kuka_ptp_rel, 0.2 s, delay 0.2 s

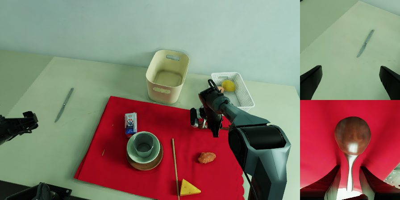R joints 17 128 -88 -25 63 -64, 410 -264 21, 2 -38 -93, 100 5 0, 31. L joints 34 42 -31 0 37 0, 188 424 218, 62 41 -67, 56 -83 1, 99. Camera 5 -45 694, 59 11 -80, 18 -98 0

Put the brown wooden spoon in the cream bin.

R: PTP_REL {A1 0.00, A2 0.08, A3 0.07, A4 0.08, A5 -0.06, A6 -0.02}
R: GRIP(30.3)
L: GRIP(99.6)
